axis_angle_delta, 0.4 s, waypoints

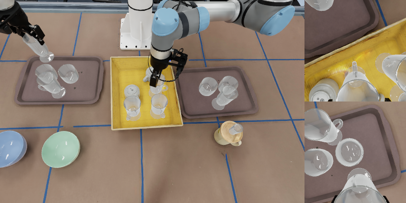R 243 -489 191, 0 0 -100, -30 -95 0, 73. L 435 71 157, 0 0 -100, 93 -38 0, 87. Camera 852 -8 809, -42 7 -91, 5 100 5

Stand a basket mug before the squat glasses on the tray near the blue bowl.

right position: 0.0 0.0 -3.5; rotation: -0.69 -0.23 -0.69 0.3; gripper: 3.3
left position: 0.0 0.0 -1.4; rotation: 0.38 0.60 0.70 0.4; gripper: 8.8
